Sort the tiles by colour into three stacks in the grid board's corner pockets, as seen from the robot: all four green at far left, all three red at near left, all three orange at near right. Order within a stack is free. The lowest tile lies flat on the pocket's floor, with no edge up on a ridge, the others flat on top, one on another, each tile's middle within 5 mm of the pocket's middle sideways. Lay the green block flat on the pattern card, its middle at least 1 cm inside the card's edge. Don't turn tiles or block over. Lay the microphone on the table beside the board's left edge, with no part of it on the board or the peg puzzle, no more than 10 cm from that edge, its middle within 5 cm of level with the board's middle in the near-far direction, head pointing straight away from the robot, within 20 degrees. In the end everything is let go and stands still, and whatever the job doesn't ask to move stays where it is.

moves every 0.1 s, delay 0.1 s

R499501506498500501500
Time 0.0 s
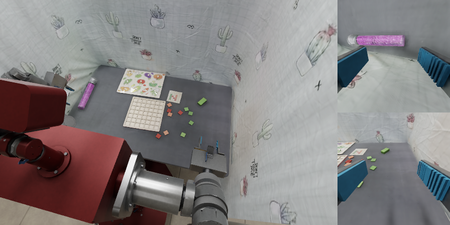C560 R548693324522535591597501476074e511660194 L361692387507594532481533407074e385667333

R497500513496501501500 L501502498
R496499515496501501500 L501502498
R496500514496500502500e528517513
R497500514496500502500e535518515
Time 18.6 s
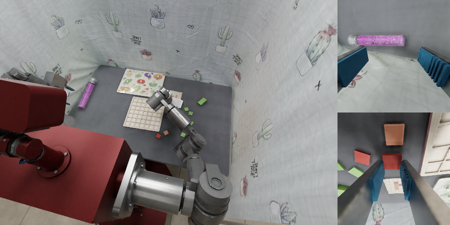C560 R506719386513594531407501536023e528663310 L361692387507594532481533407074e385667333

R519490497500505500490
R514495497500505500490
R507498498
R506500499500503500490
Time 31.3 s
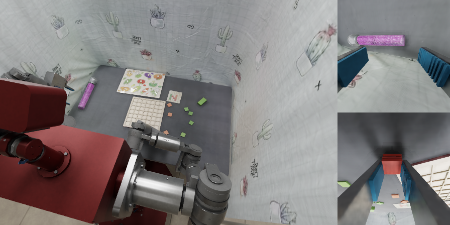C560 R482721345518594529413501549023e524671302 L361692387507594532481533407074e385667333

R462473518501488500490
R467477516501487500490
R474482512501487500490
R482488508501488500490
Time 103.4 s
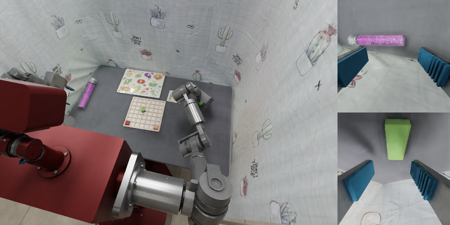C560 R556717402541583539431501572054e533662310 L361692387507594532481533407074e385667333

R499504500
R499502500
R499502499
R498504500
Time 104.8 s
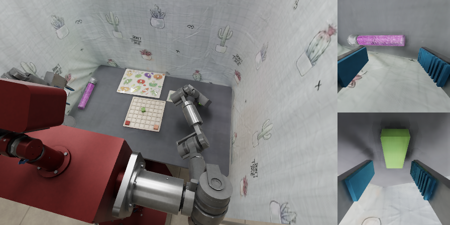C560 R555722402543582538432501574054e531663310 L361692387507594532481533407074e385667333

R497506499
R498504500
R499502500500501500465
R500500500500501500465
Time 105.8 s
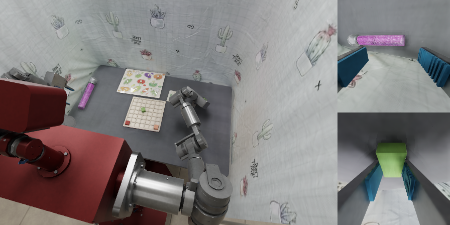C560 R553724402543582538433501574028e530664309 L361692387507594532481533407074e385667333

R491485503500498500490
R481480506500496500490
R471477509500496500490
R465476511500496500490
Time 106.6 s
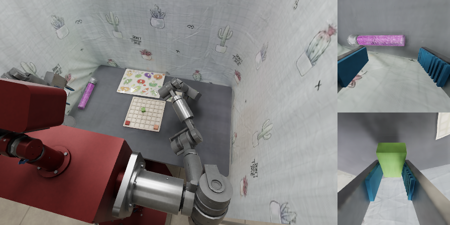C560 R537710407539582542426501567028e524659314 L361692387507594532481533407074e385667333

R487497504500495500490e502495503
R489497504500496500490
R489500504500496500490
R487502504500495500490
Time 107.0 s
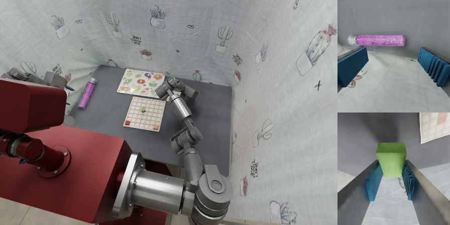C560 R532709409536582545421501562028e524658314 L361692387507594532481533407074e385667333

R487503504500496500490
R488503504500496500490
R488504504500496500490
R488506504500496500490
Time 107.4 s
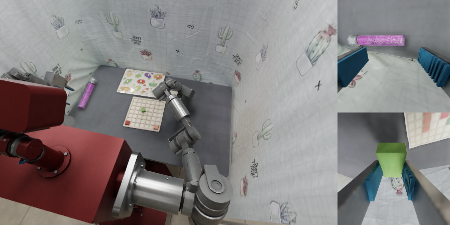C560 R526710411533582547417501556028e522657315 L361692387507594532481533407074e385667333

R488506504500495500490e500497502
R488505503500496500490e501497502
R489505503500496500490
R489505504500496501490
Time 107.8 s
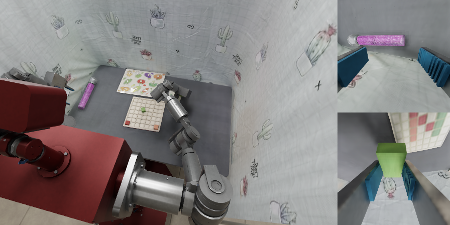C560 R521713412529582549414501551028e521657315 L361692387507594532481533407074e385667333

R490505503500496500490
R491504503500497500490
R492504503500497500490
R493503502500495500490
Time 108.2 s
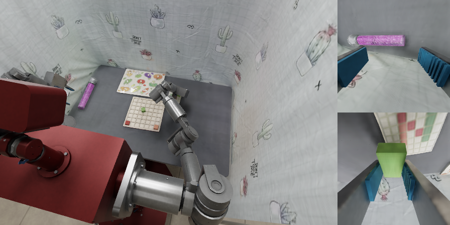C560 R517714414527582551411500546028e519656315 L361692387507594532481533407074e385667333

R493503502500494500490
R494503502500495500490
R495503501500495500490e508500500
R496503501500494500490e511500500
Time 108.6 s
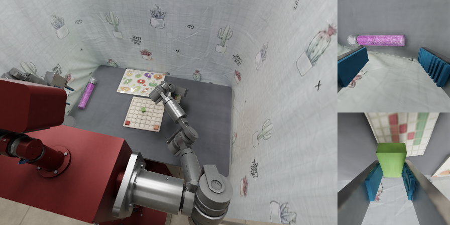C560 R513715415522582553408500538028e520657315 L361692387507594532481533407074e385667333

R498503501500495500490
R498503501500495500490
R497503500500495500490
R497503500500496500490
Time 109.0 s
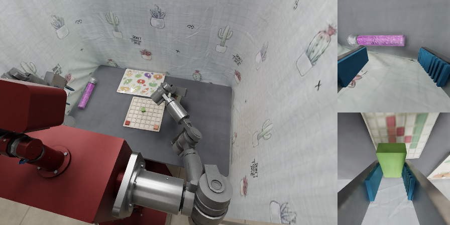C560 R512716415518582555405501530028e523658314 L361692387507594532481533407074e385667333

R498502501500496500490
R498503500
R499504499500498500490
R499503499500497500490
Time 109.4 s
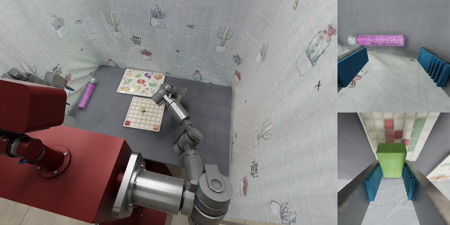C560 R511717415515582555403501525028e524659314 L361692387507594532481533407074e385667333

R499503500
R498504500
R498504499
R499504499e504499501
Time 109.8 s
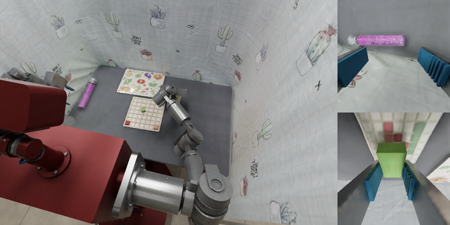C560 R510719415514582556403500523028e524659313 L361692387507594532481533407074e385667333

R499503499e504498501
hold
hold
hold
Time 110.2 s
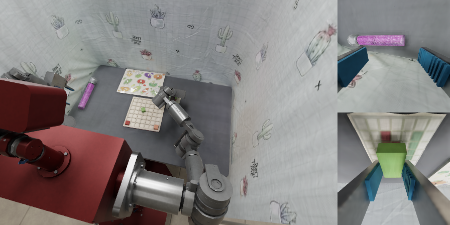C560 R510721414514582555403501523028e525659313 L361692387507594532481533407074e385667333

hold
R499503500
R498506499
R497508498
R496508498
R497506499
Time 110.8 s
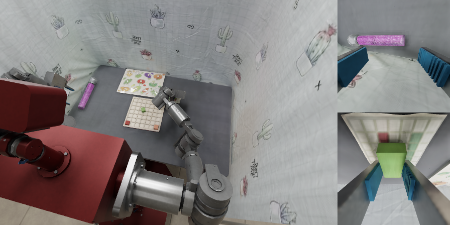C560 R509722414514582556403500523028e524660313 L361692387507594532481533407074e385667333

R499504499
R500502500500499500522
R499500500500499500522
R499500500500500500507
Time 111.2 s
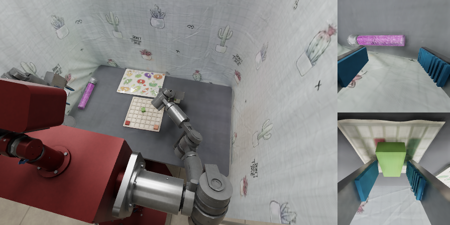C560 R508724414513582556403500523045e524660312 L361692387507594532481533407074e385667333

hold
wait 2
R501495500
R502489500
R502479498
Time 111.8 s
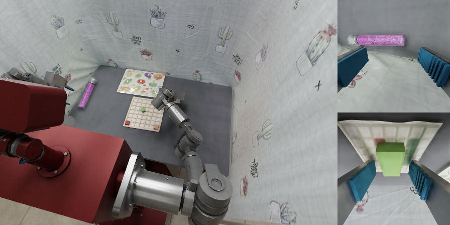C560 R508723414513582556403501523049e525660312 L361692387507594532481533407074e385667333

R501471496
R506465483
R511462471
R511468472
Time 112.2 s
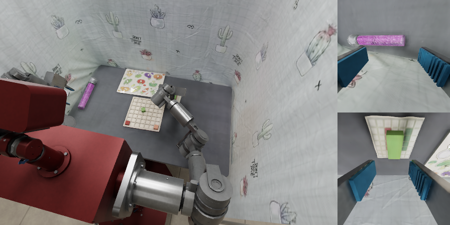C560 R509709409513582556402501522049e531660312 L361692387507594532481533407074e385667333

R510476475
R504487486
R502496496
Re495503498
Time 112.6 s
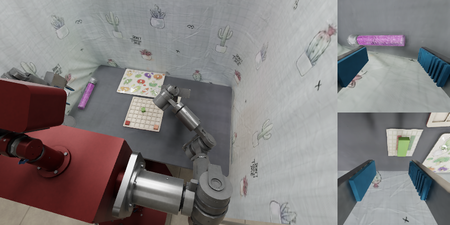C560 R513700400513582556403500522049e537662309 L361692387507594532481533407074e385667333

Re494504498
hold
hold
hold
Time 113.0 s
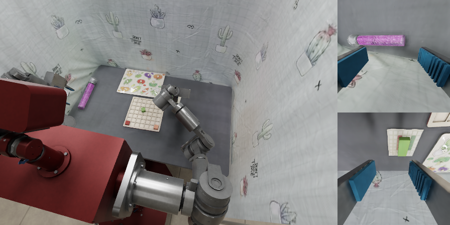C560 R513700400513582556403500523049e536663309 L361692387507594532481533407074e385667333

L503503504498504501484
L506506508497509503484
L506506509497510504494e486506505
L506506509497510504500e483507506
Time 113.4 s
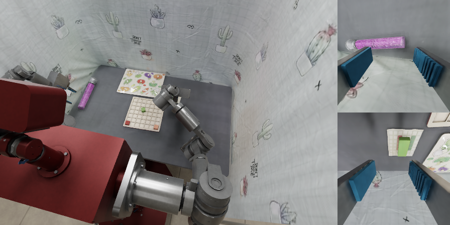C560 R513700400513582556403500523049e536663309 L362694389506596528473529408061e384667334

L505506510497511504500
L506506510497510504500
L506506510498510504500
L505506510498510504500e489502506
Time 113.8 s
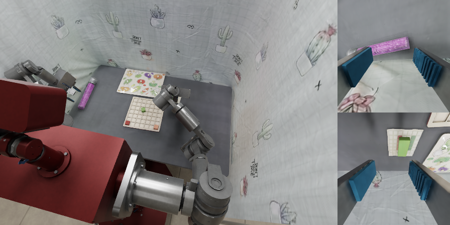C560 R513700400513582556403500523049e536663309 L365697393505597523457522413060e380668336

L504506510498510504500e486502507
L504506510498511504500
L504506511498510504500
L504506511498510504500
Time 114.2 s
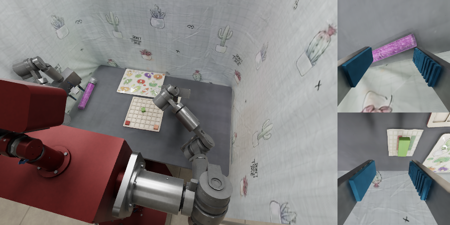C560 R513700400513582556403500523049e536663309 L367700398502598519442516420060e377668339

L503506511498511505500
L503506512499511505500
L503505512499510504500e491499507
L502505512499510505500e490499507
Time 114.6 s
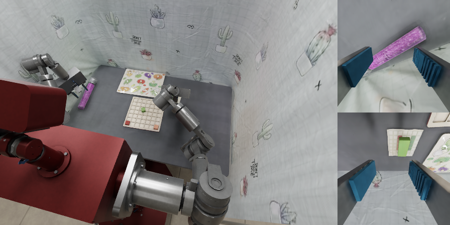C560 R513700400513582556403500523049e536663309 L369703403498599516429510430060e375667341

L502506512499511505500
L501505511500510504500
L500503507500506503500
L500503506500505503500
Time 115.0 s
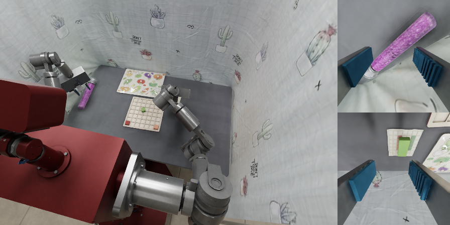C560 R513700400513582556403500523049e536663309 L369705407494598516419504441060e373666343

L501503508500507503500
L501503508500507503500
L500503507500508504500
L500503506500510504500
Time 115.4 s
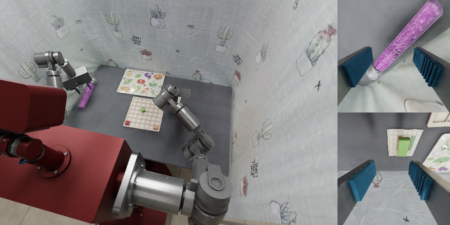C560 R513700400513582556403500523049e536663309 L370706410490598517413500450060e372665344

L500502505501511504500
L500501504501511505500
L500501503501510505500
L500502503501510505500
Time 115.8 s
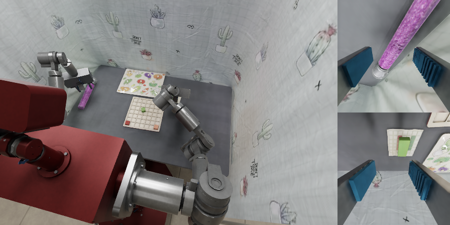C560 R513700400513582556403500523049e536663309 L370706413487597520406494465060e372665344

L500502503501511505500
L500501504501511504500
L500502503501511504500
L500502503502511505500
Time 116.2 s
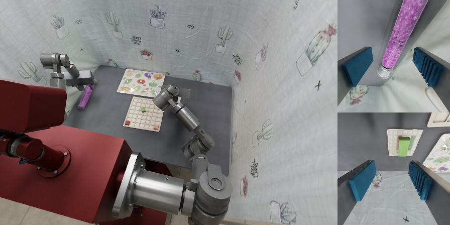C560 R513700400513582556403500523049e536663309 L370707414484596524403488481060e371667343

L500502503502511505500
L500501503502511504500
L500501502501506502500
L500501502501505502500
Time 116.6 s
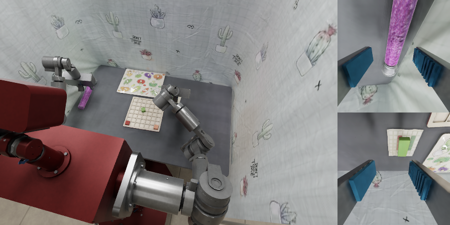C560 R513700400513582556403500523049e536663309 L370708416482594530402482496060e370670341

L500501503502508503500
L500501502502507502500
L500501501501506502500
L500501502501507503500
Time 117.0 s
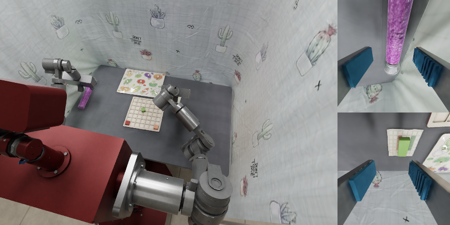C560 R513700400513582556403500523049e536663309 L370708417482592534402479505060e368671340

L500501503502507503500
L500501502501504501500
L500501501501503501500
L500501502501503501500
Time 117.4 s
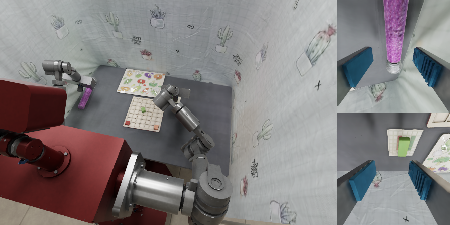C560 R513700400513582556403500523049e536663309 L370708418481591537404475513060e367673339

L500501502501503501500
hold
L500501501
L500501502
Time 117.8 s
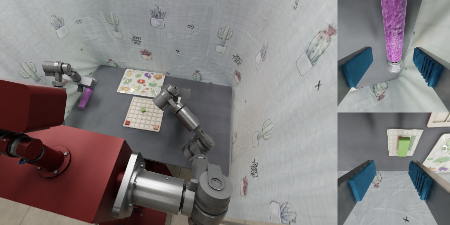C560 R513700400513582556403500523049e536663309 L370708418482590539405474516060e367673338

L500501502
hold
hold
hold
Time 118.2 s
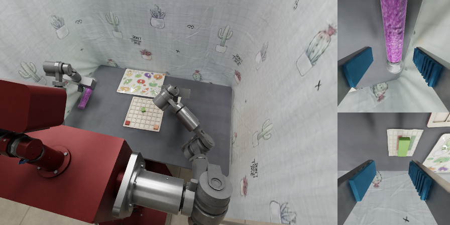C560 R513700400513582556403500523049e536663309 L370709419482590539405474516060e367674338

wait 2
L498506500
L496512500
L496513499
L495513499
L496509499
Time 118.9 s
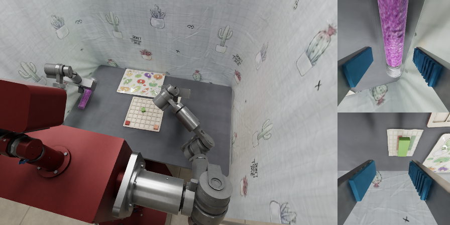C560 R513700400513582556403500523049e536663309 L369713419482590539405473516060e365675336

L497510500
L497513500
L497513500
L497513500
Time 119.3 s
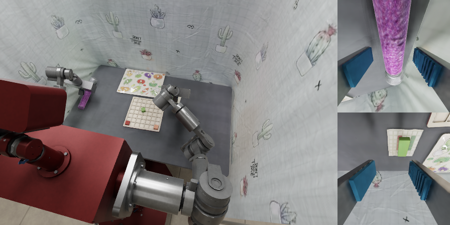C560 R513700400513582556403500523049e536663309 L367718419482590539405473516060e364677334

L497511500
L498506500
L499503500
L500502500500500500469
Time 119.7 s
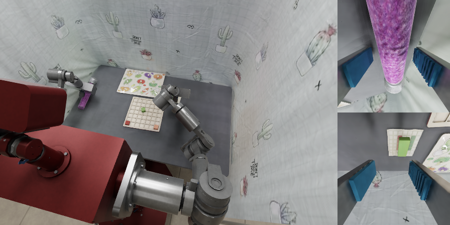C560 R513700400513582556403500523049e536663309 L366722419482590539405473516060e363678333

L500501500500500500469
L500500500500500500489
L500500499500500500491
L500500500500500500492
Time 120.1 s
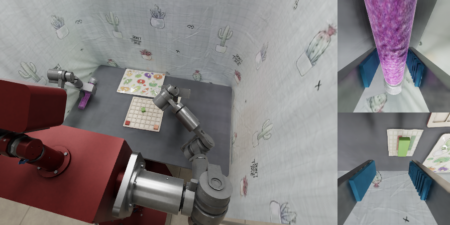C560 R513700400513582556403500523049e536663309 L366722419482590539405473516037e363678333

L500500500499500500492
L500495500
L499490501
L502480499
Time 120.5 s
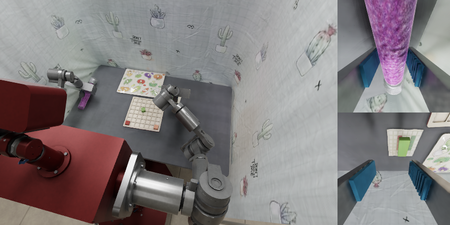C560 R513700400513582556403500523049e536663309 L366721419482591538405474516037e363677334

L506472497
L510478495
L513486494
L513493493
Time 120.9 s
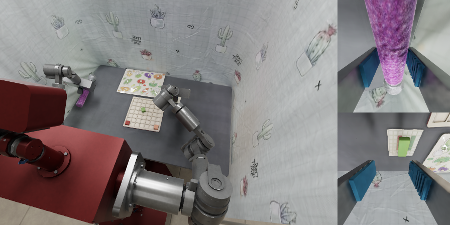C560 R513700400513582556403500523049e536663309 L369712417482591538405474516037e366675336

L512496494
L512497494
L512498494
L512499494
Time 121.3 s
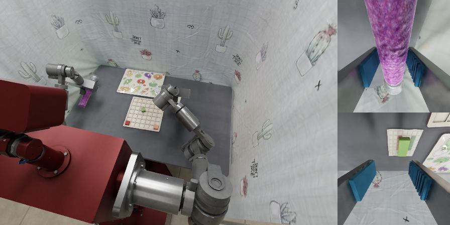C560 R513700400513582556403500523049e536663309 L374710414482591538405474516037e369675335

L512500494
L512501494
L511500494
L512500494
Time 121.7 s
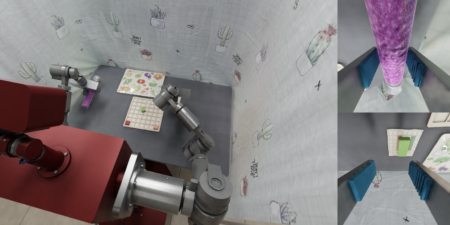C560 R513700400513582556403500523049e536663309 L379710412482591538405474516037e372675334

L513502494
L512502493
L511501494
L512502494
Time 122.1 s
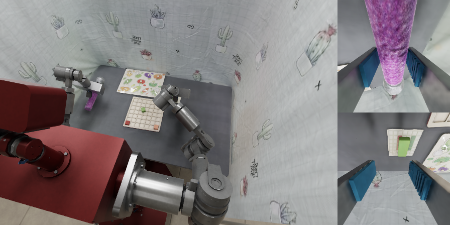C560 R513700400513582556403500523049e536663309 L384710410482591538405474516037e374675332

L512502493e498502499
L512502493e497502500
L512501494
L511501495
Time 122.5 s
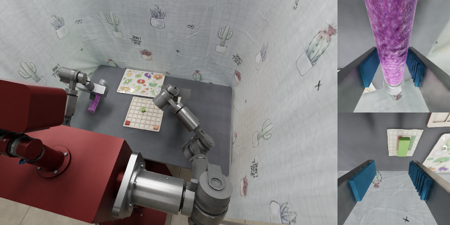C560 R513700400513582556403500523049e536663309 L390712406482591538405474516037e375675331

L512502494
L512502493
L511501494e498501501
L511501494e497501502
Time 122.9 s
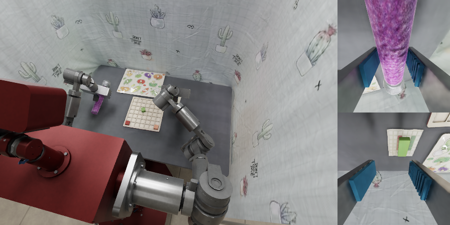C560 R513700400513582556403500523049e536663309 L395712404482591538405474516037e378675330

L512502494
L512502494
L512501494
L511501494
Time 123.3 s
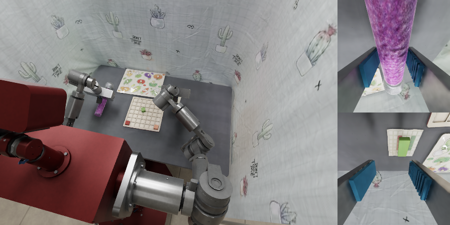C560 R513700400513582556403500523049e536663309 L400713401482591538405474516037e378675330

L512501494e498500503
L512502494e497500504
L511501494
L511501494
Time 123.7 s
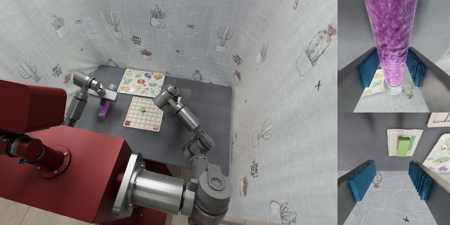C560 R513700400513582556403500523049e536663309 L405714398482591538405474517037e379674330

L512501494
L512502494e500499503
L512502494e498499505
L511501494
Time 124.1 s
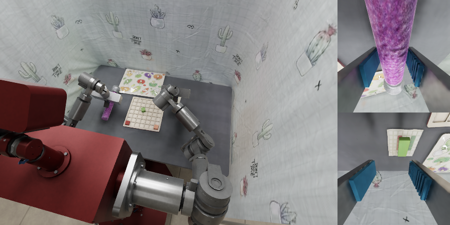C560 R513700400513582556403500523049e536663309 L411715395482591538405475516037e381674329

L510501495
L509501495
L509501495
L508501496e497498506
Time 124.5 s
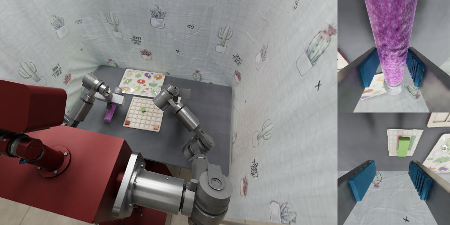C560 R513700400513582556403500523049e536663309 L415716393482591537405474517037e383673329

L504500498e494499509
L503500499
L505501497
L505501497
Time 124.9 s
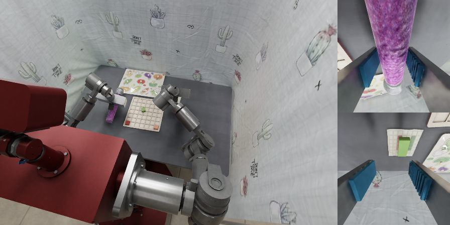C560 R513700400513582556403500523049e536663309 L417716392482591538405474517037e382672331

L505501498500501500490
L504501498e496499506
L504501498e495498508
L503501499
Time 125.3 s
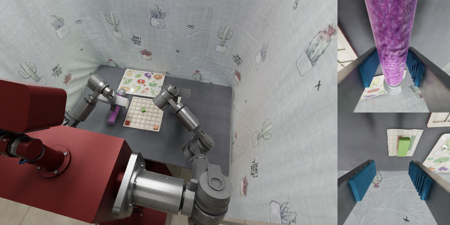C560 R513700400513582556403500523049e536663309 L420716391483591538405475518037e383672332

L503501499
L503502498
L502501499
L501502500e495499507
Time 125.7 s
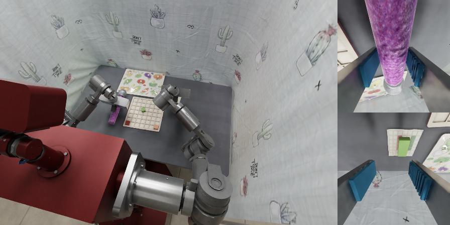C560 R513700400513582556403500523049e536663309 L421717390482591538405474517037e383671332

L500502500e493499508
L499502500
L499502500
L500502500
